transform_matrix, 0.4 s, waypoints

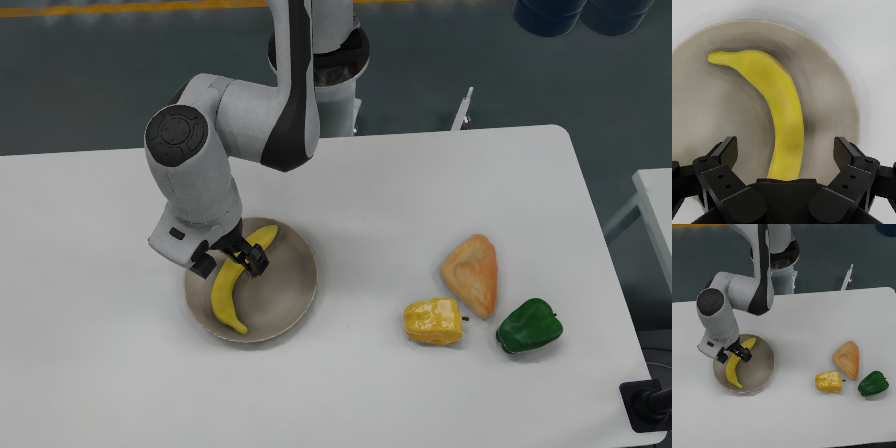R 549 -242 63, 0 1 -100, -68 -74 -1, 85. Camera 930 -149 859, -46 10 -88, 19 98 1
matrix: 0.737 -0.676 0.004 0.549 -0.676 -0.737 0.011 -0.242 -0.005 -0.011 -1.000 0.063; gripper: 0.085

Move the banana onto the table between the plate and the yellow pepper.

matrix: 0.735 -0.678 -0.002 0.546 -0.678 -0.735 0.002 -0.242 -0.002 0.000 -1.000 0.066
